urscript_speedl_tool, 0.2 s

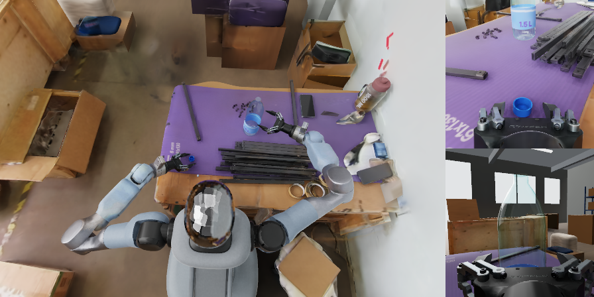R 233 1063 734, -88 0 47, 47 0 88, 103. L -149 1204 546, 71 50 49, 53 8 -85, 63. Camera 1234, 2 89 45, 100 -2 0

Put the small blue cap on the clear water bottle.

speedl(in_tool([0.001, 0.000, 0.069, 0.00, 0.00, 0.00]), a=5) # right
rq_move(0) # right
speedl(in_tool([0.001, 0.001, 0.002, 0.00, 0.00, 0.00]), a=5) # left
rq_move(200) # left
